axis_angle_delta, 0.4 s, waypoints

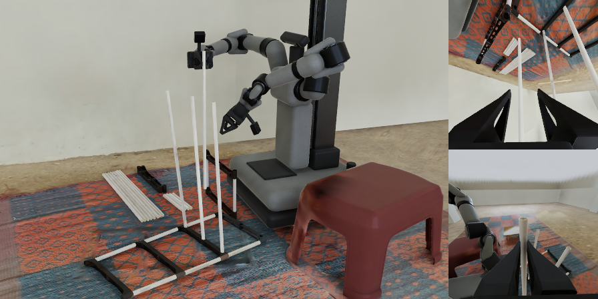R 378 -10 660, 14 99 -2, 99 -14 0, 11. L 315 52 407, 49 -38 -79, 61 79 0, 48. Camera 915 1701 966, -32 -88 -34, -94 34 0

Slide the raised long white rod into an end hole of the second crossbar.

right position: -0.8 0.8 2.2; rotation: 0.98 -0.19 0.08 0.9; gripper: 0.0
left position: 4.5 -3.7 0.6; rotation: 0.10 -0.65 -0.75 1.2
